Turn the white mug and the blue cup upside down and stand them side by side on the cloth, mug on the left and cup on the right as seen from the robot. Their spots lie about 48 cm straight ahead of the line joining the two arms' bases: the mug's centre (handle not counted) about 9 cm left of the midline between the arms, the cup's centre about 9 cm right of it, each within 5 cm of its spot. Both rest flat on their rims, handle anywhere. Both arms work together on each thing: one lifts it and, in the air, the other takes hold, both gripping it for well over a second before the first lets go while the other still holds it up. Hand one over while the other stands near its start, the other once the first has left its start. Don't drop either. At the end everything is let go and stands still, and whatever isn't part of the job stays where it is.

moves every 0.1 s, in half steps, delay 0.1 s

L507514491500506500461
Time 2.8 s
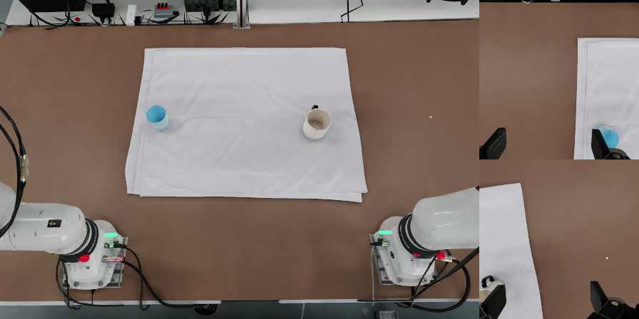C568 R641649425501600503599499487089e636595304 L371646433499599512600501500089e372596306

L514528483499512502461
L527548470499520502463
L537562458499528502481
L542568444499534502500
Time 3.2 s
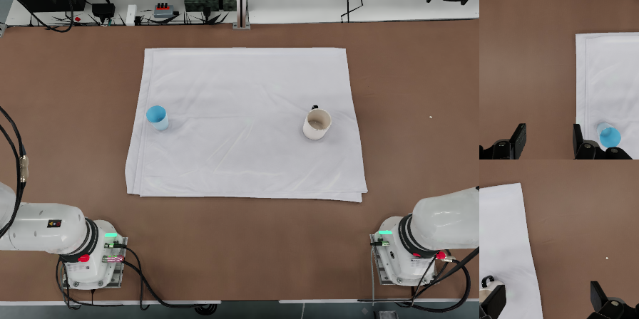C568 R641649425501600503599499487089e636595304 L373651432499599511600501496052e372596306

L541568436499536502500
L541566430500536500500
L539566432502534501500
L541568433502534501500
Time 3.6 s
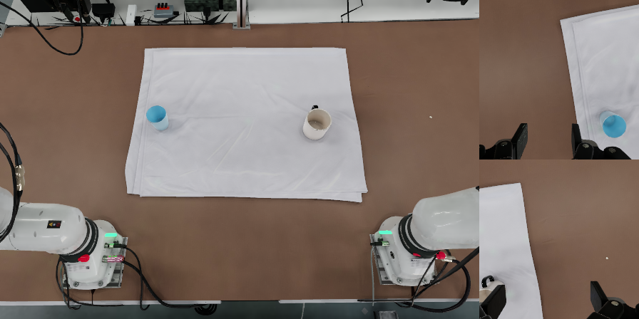C568 R641649425501600503599499487089e636595304 L379663426499600508598502480051e373594301

L541568433500536500500
L541568436500536500500
L540568437500536500500
L542568438501536498500
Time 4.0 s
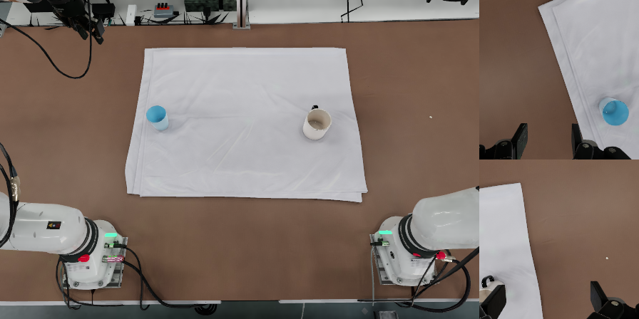C568 R641649425501600503599499487089e636595304 L385674419500600506593503464051e373593295

L542568438501536498500
L542568438501534498500
L540566440501534498500
L540566440500534497500
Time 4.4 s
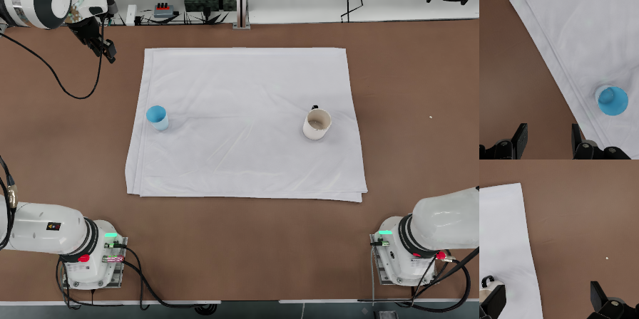C568 R641649425501600503599499487089e636595304 L391687411499600504586503449051e374592292

L541566443500534497500
L539568444500534497500
L541568446500536497500
L540568447500536497500
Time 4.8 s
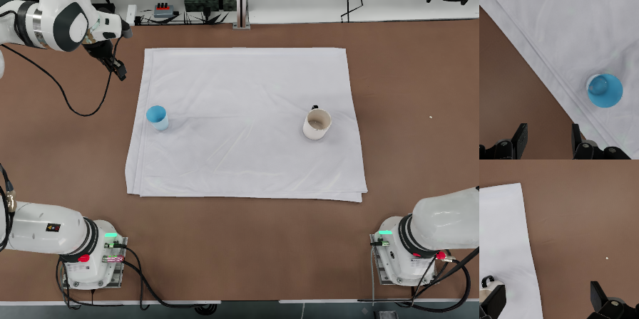C568 R641649425501600503599499487089e636595304 L396699404499600502576502435051e375592291

L538568449500534497500
L537570453500534497500
L534566461500530497500
L528554471500526497500
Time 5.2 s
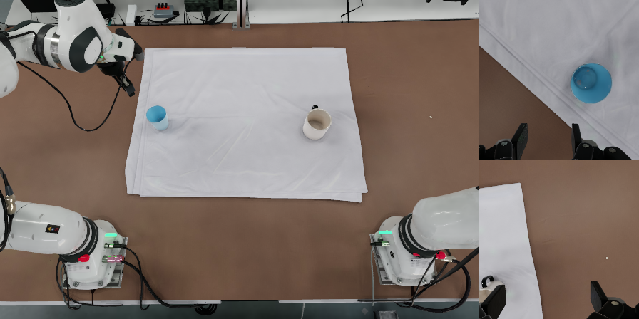C568 R641649425501600503599499487089e636595304 L401710397499600501564501423051e376592291

L523546480500522497500
L518540487500520497500
L517536491500516497500
L516532492501514498500
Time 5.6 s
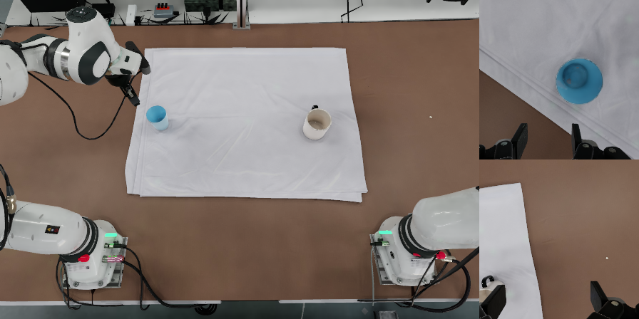C568 R641649425501600503599499487089e636595304 L404718393499600500556500417051e376592293

L515526494501512498500
L512518497501510498500
L510516497501510498500
L508516499501512498500
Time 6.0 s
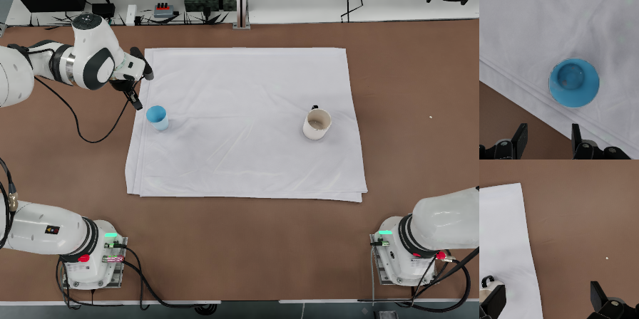C568 R641649425501600503599499487089e636595304 L405722392499600499553500415051e377593294

L507520501501512498500
L508522499501512498500
L507516501501508498500
L507510501501506498500
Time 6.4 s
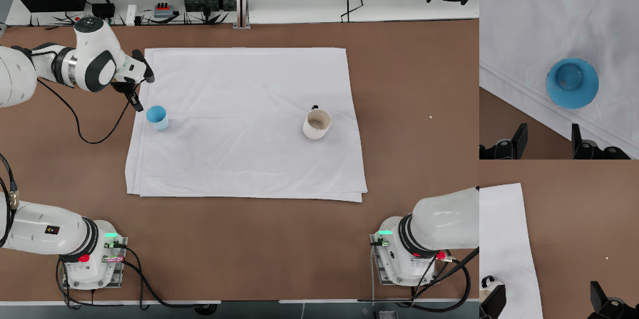C568 R641649425501600503599499487089e636595304 L405724392499600499551500414051e377593295

L506504502501506498500
L506502502501506498500
L506500502503506500500
L506500502
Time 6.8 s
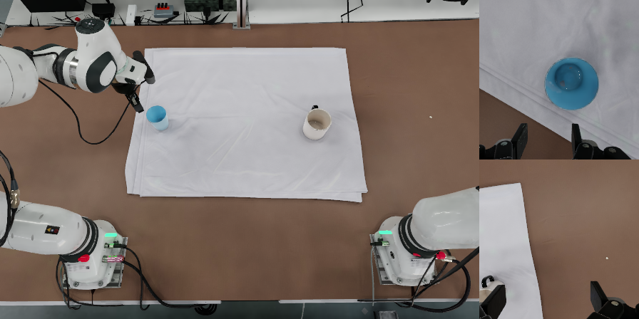C568 R641649425501600503599499487089e636595304 L405725392499600499550500413051e377593296

L504502501
hold
hold
hold
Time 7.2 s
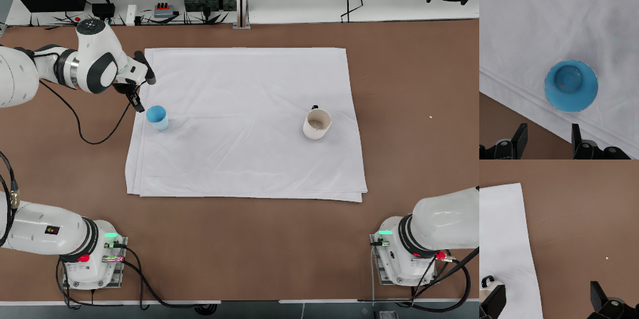C568 R641649425501600503599499487089e636595304 L406725392500600500548500412051e377593296

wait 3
L508504512497494498500
L518512525495486496500
L528534535491474493500
L536556544486464489500
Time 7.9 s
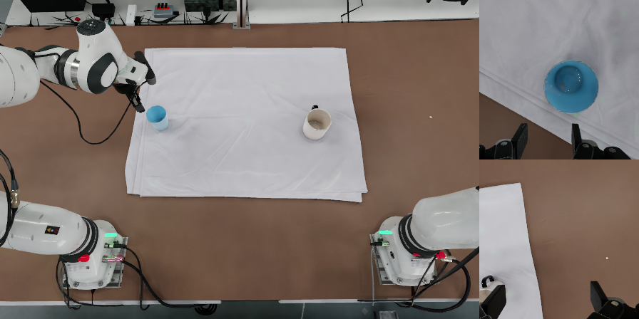C568 R641649425501600503599499487089e636595304 L406725393500600500549500413051e378594298

L537578537484460488500
L532592531482458488500
L524586522486466492500
L516576518491476493500
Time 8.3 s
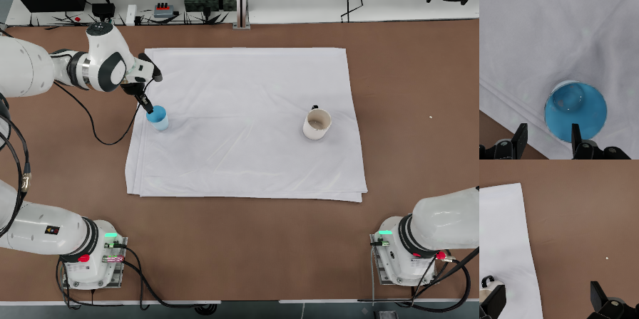C568 R641649425501600503599499487089e636595304 L411736395505600494562492422051e379597308

L512552514495482496500
L508534512498486496500
L507514511498488496500
L507502511498490496500
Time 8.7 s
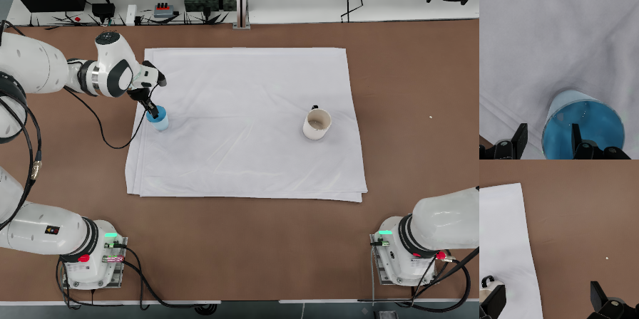C568 R641649425501600503599499487089e636595304 L412745396507599492566489425051e381601315

L505496509497492498500
L505496509497492498500
R484508495501500506500 L505496509497492498460
R469514488501500511500 L505498507497492498460
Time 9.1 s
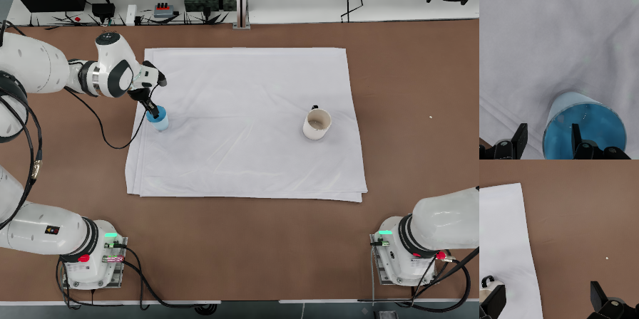C568 R641649425501600503599499487089e636595304 L412745397507599492566489426049e381601316

R445526479501500521500 L503498505497492498460
R423530472500500528500 L502500501497494500469
R413532461502500532500 L500500500497496500485
R408530455504498534500 L500500497497498500493
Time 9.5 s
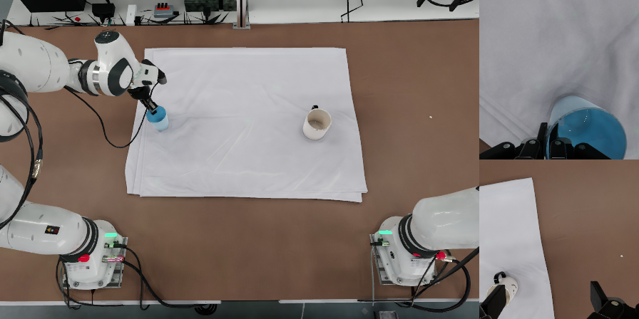C568 R633655424490599501599510486089e635595303 L413745398508599492569488428006e381602316

R408530452504498534500 L500500497498500499495
R409528448504498534500 L498500499500500500495
R409528450504500534500 L498500499500502500495
R409530450504500534500
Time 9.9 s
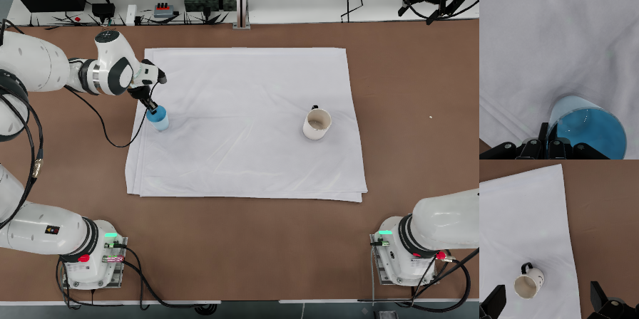C568 R621660420476597501596524487089e635594299 L413745398508599491569488429006e381602317

R408530452504500534500 L500482497
R409530453504500534500 L501464498498500499495
R409528453504500534500 L507436498496496492495
R409526453505500535500 L511410496494492485495
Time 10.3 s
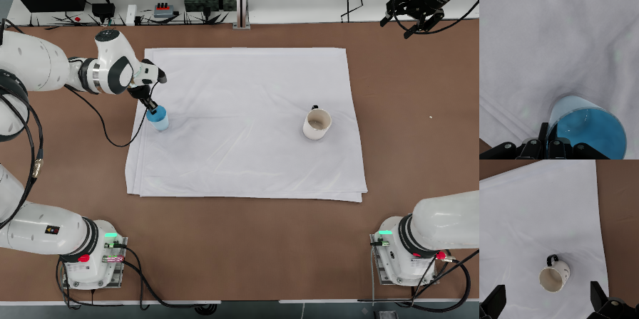C568 R608666415460592500591540487089e634593295 L413744397509599490570487429006e380601316

R411526454505500535500 L520392491490488474495
R411524454505502535500 L527386486486486466495
R413524456504502534500 L537392483483484461495
R411524457504502534500 L545400482483482461495
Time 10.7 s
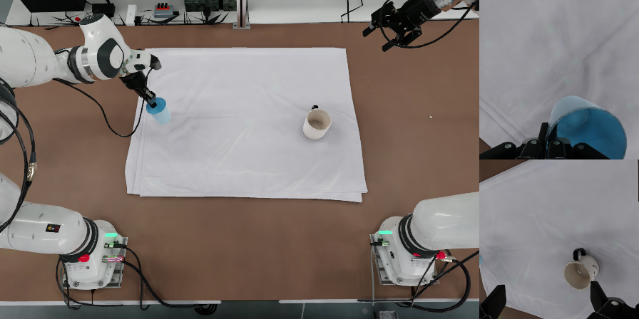C568 R595671410445583500583555488089e634592292 L417731397523596484573472438006e378599312

R411522457505502532500 L555414482481482459495
R410522459505502532500 L563422482481482459495
R412520460505502532500 L572432481481480459495
R412520460504502534500 L575440480481480459495
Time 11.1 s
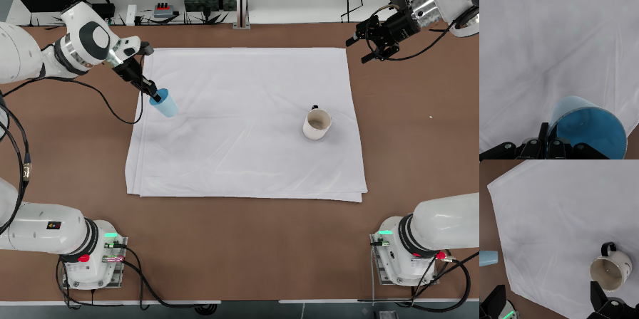C568 R582677405431573499572568488089e633592291 L426719395546586477571449451006e376598309

R413520461504502534500 L579448478480480461495
R415520463504504534500 L579454478480480461495
R414522467503504531500 L580462480480478461495
R413524471503504531500 L582472481480478461495
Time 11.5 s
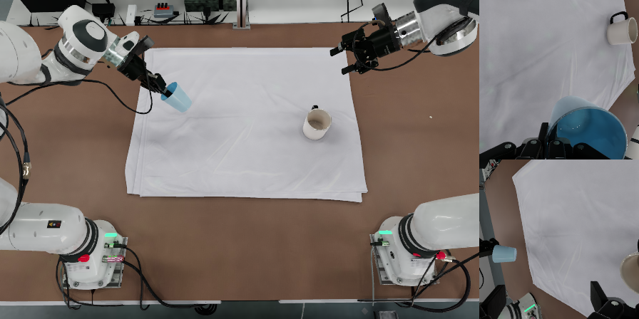C568 R568681399420560499559580488089e632592291 L440710392567570474562429467006e376598310

R412526476503502531500 L582484478480478461495
R411528477502502532500 L581492475478478460495
R411530480502502532500 L582496474478478460495
R411532483501502531500 L581498475478478460495
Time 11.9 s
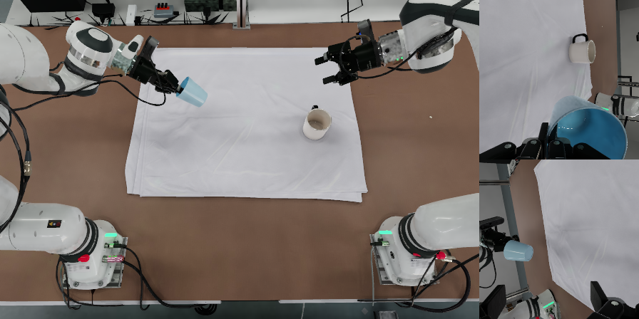C568 R554686394410544500544589489089e630593294 L457704390585547477545412486006e377599313

R410530482499502533500 L581502475477478461495
R408526483501502534500 L581504475477478461495
R407522482501502534500 L583506477479478463495
R407520485501500534500 L583508477479478463495
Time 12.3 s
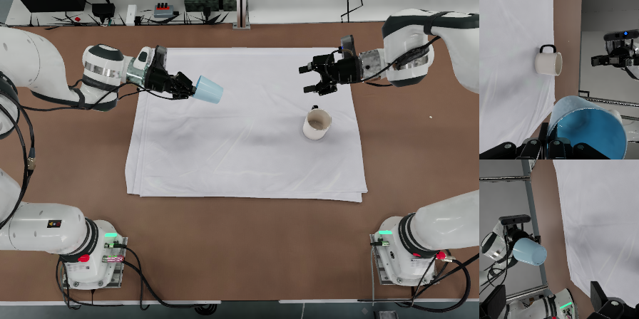C568 R540691390404529500529595489089e628595301 L471702388596524484525403502006e378602318

R409516486499500533500 L582510478479478463495
R415514491501502531500 L573512479481480467495
R430508501500502526500 L556516481484484475495
R438502507500502523500 L546516481488488480495
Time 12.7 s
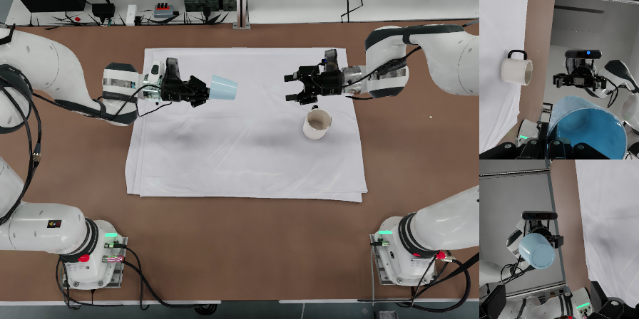C568 R530694386401517499517598489089e625597308 L482701387600506493506401513006e379606323

R447496512502502520500 L539514483490490484495
R450492514502502517500 L534512483491490485495
R456492513502502517500 L531512484493492489495
R462492513502502514500 L527514483495494491495
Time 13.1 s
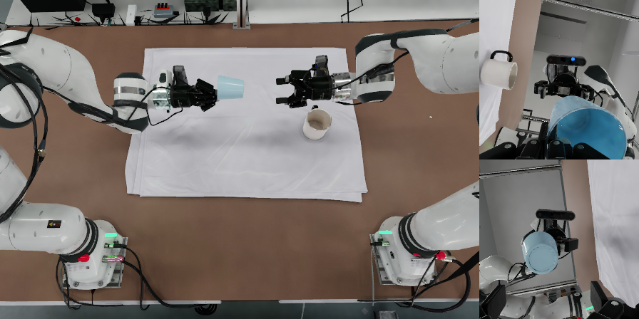C568 R523695385400508498508599489089e623600313 L489701387600494500494402520006e381609328

R470494512501504511500 L519514482497496495495
R472494513500504510500 L518514484
R472492513500504510500 L517512485497498498495
R470490512501502511500 L521512486498498496495
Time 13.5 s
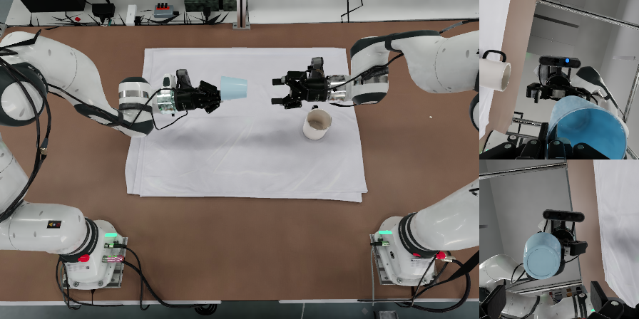C568 R520696385400505498505599488089e622602316 L491702387600490502490403522006e381611329

R468490511501502511500 L524512486498496496495
R474492513501504508500 L520514485
R479494514502504507500 L514514486
R484492513501504506500 L508514486
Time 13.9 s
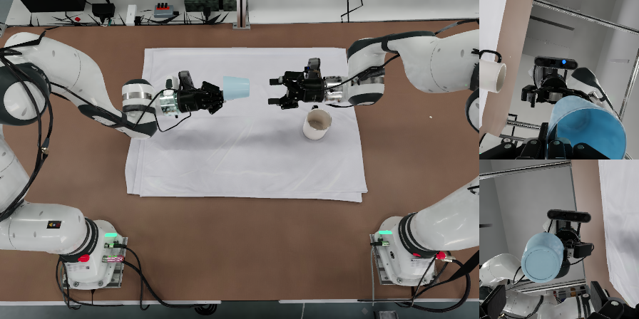C568 R518695385400502498503599488089e621603317 L494701387599488504487404523006e382612330

R487490513502504504500 L506512487
R487490513502504504500 L506512487
R487490513502504504500 L504512485
R488494508 L504512485
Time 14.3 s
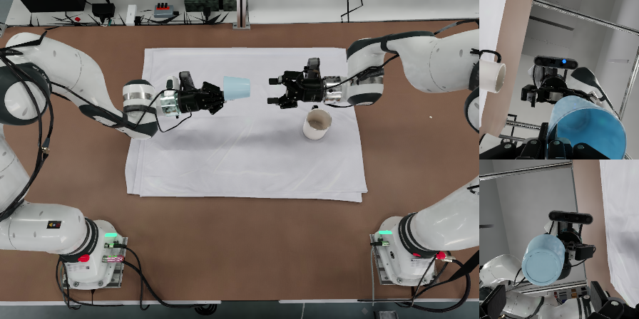C568 R517695386400502499502599489089e621603318 L494702386599487504487404523006e382612331

R491498505 L503510490
R496500502 L501508493
L499506494
L498504496
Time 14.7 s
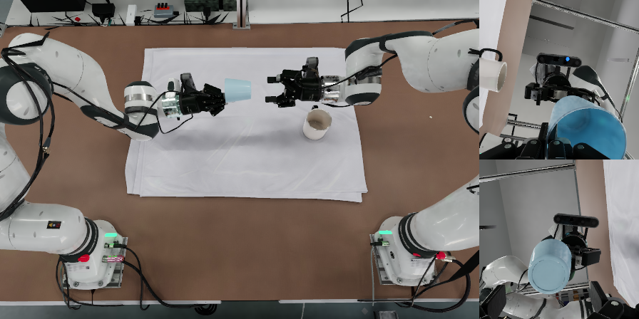C568 R516694387400500500500599489089e621603318 L495703385599487504487404523006e382613331

L497502498
hold
hold
hold
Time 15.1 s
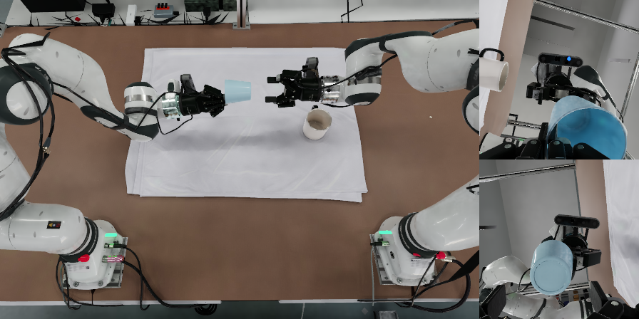C568 R516694387400500500500599489089e621603318 L495703385599488504487404523006e382613331

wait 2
L498496499
R488500498 L498496499
R474500497 L498496499
R451502497 L498496499
R437504496
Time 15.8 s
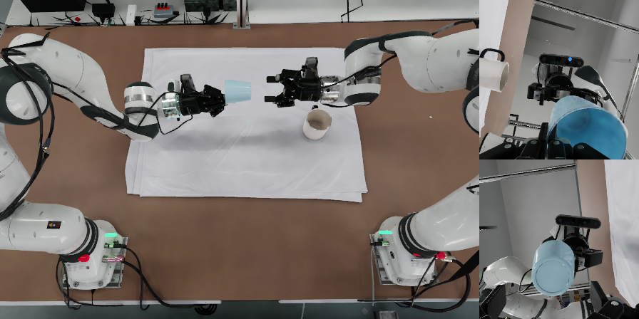C568 R514694387400500500500599489089e620603318 L495703385599488504488403523006e382612331

R444508496
R447510499
R453510504
R458508505
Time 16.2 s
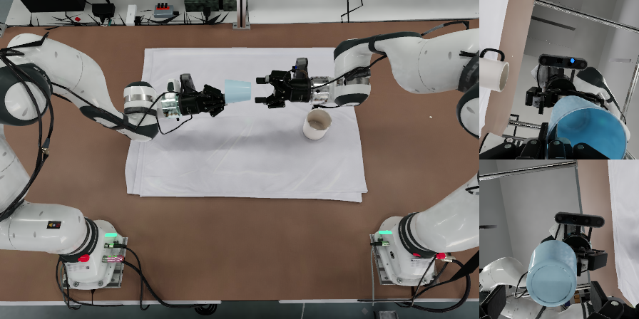C568 R506694385400500500500599489089e617604319 L495703385599488504488403523006e382612330

R468508505
R471508505
R475508506
R476508504
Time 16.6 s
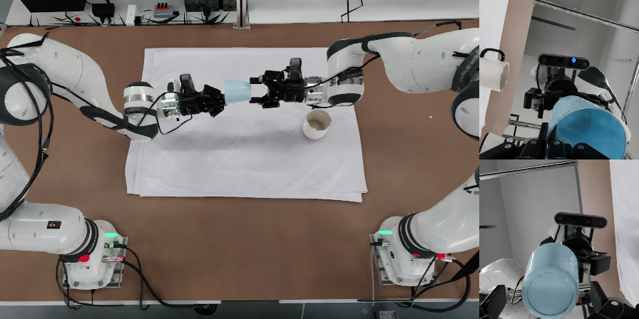C568 R502694386400500500500599489089e616605320 L495703385599488504488403523006e382612330

R475508503
R480506502
R478506503
R478506503
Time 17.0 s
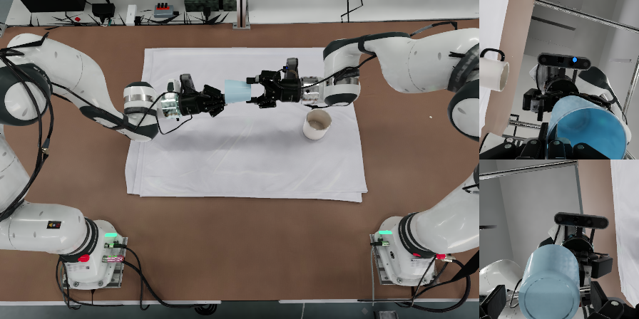C568 R499694386400500500500599489089e615606321 L495703385599488504488403523006e382612330

R482506503
R486508502
R492508504
R495508503
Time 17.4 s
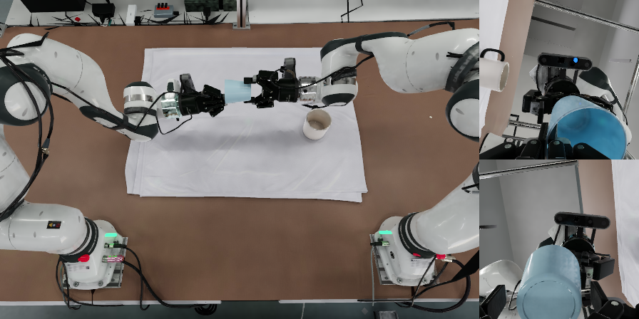C568 R497694386400500500500599489089e614607321 L495703385599488504488403523006e382612330

R495506503
R495506503
R493504502
R494504501500498500460
R497502500500498500460
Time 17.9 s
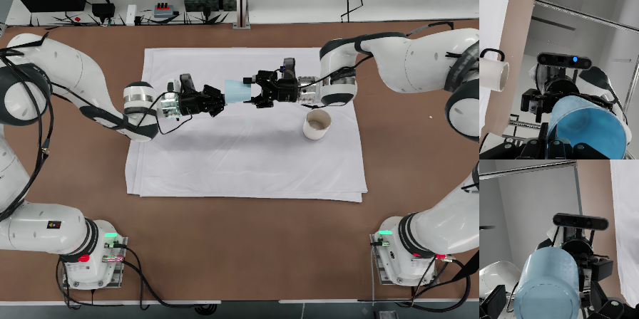C568 R497694386400500500500599489089e614607321 L495703385599488504488403523006e382612330

R500502500500498500460
R501500498500500500460
R501500498500498500460
R502500497500498500460
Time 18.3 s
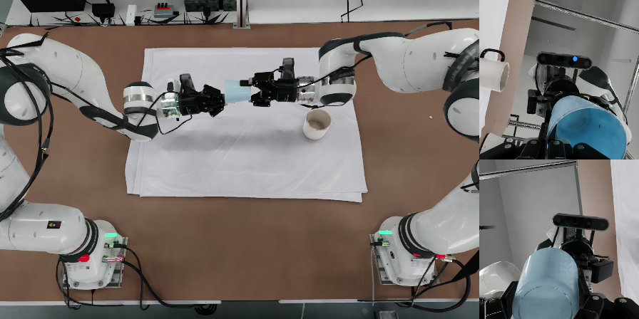C568 R497695386400500500500599489066e614607322 L494703385599489504488403523006e382612330

R502500497500498500460
hold
hold
hold
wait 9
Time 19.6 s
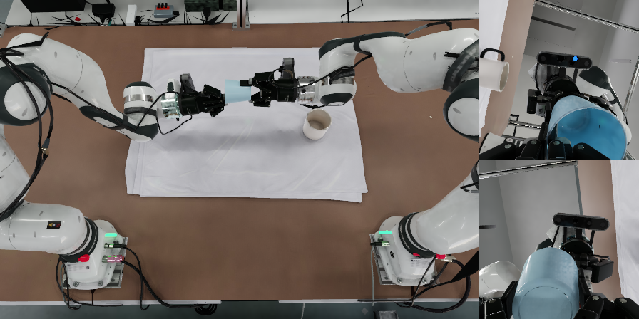C568 R497694386400500500500599489066e614607322 L495703385599488504488403523006e382612330

hold
hold
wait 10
L499500502500500500537
L499500502500500500537
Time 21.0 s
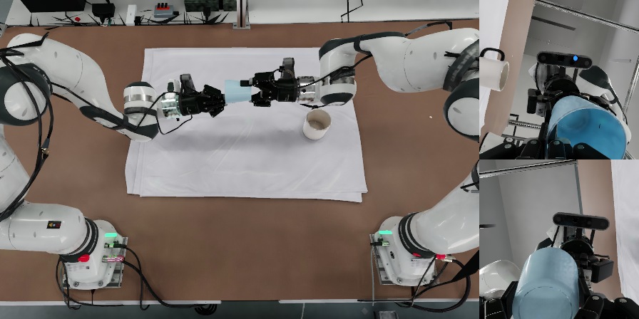C568 R497694386400500499500599489066e614607322 L495703384599488504488403523006e382612330

L499500502500500500536
L499502502500500500522
R499494504 L500502500500500500509
R499494504
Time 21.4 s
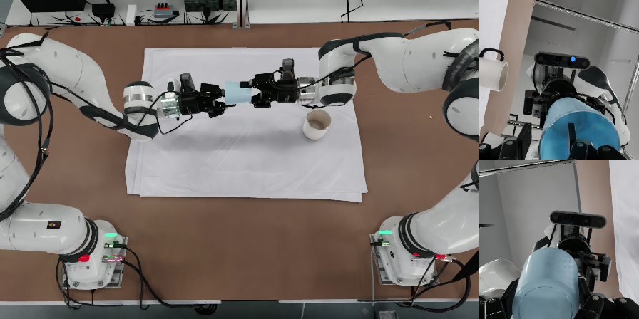C568 R497695386400500498501599489066e614608322 L495703385599488504488404523042e382612330

R499494504
R499494504
R499494504
R499494504
R499494504
R499494504
R500496503 L477504500
R500496503 L453506498
R519496502501502496490 L430506495
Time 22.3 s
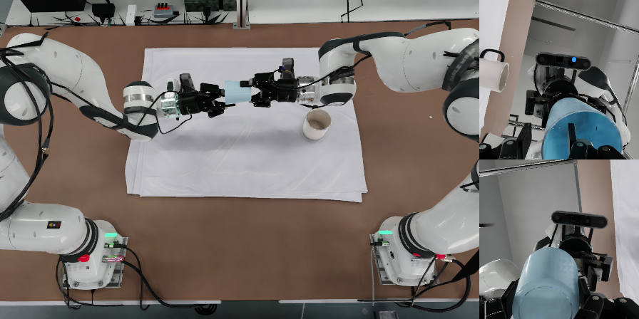C568 R497695386400500498500599489066e614608322 L494703386599489505488404523042e382612330

R536496503500502490490 L412504488
R555494505503498474490 L403500484
R572494503505496458490 L401494480
R577494500508492448490 L408486478
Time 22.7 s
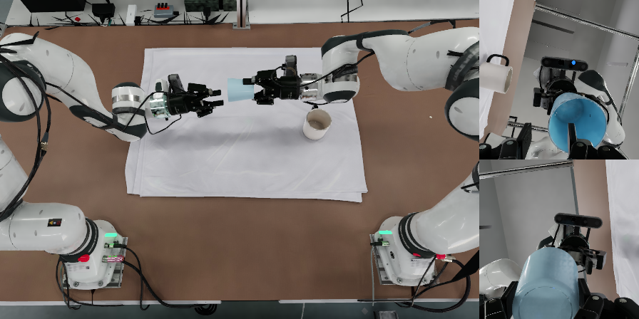C568 R500695389400505499505599489066e615606320 L482706388599488506487404524042e378612331

R578492496509492443490 L415480475503506502500
R572498493509492443490 L432478473503506502500
R567508492509494443490 L446478475502506504500
R561520495509492443490 L467480474502504504500
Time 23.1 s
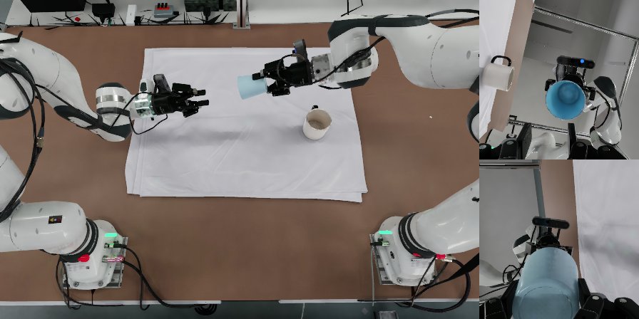C568 R510693391405531496532595493066e618600312 L470705388599487506486404523042e374611330

R557528497509492443490 L481482472
R550534502509492443490 L491484473500506503500
R542534508511492445490 L493486474500506503500
R534534512511492445490 L492486475
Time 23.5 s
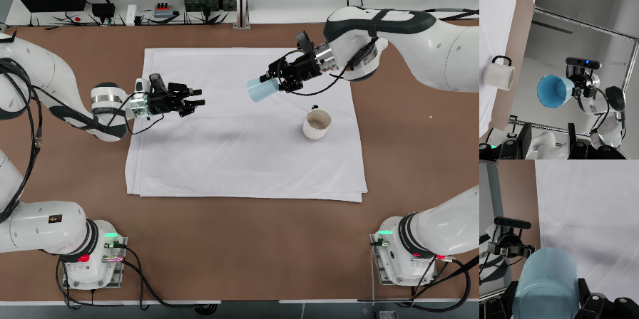C568 R519697392421560493561580499066e619598306 L468705388599487506486404524042e373610329

R529536515511492445490 L492486475
R523540516510492446490 L492488481
R519544518511492448490 L493490487
R513552518511492448490 L495494493
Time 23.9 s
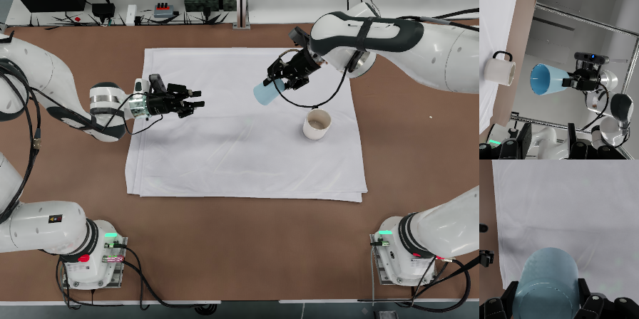C568 R524701393439579493579562504066e618597305 L468704385599488503488404524042e373609328

R507560521510492449490 L497498498
R500568523508490448490
R494574523508490448490 L500504503
R491578521507490447490 L502504504
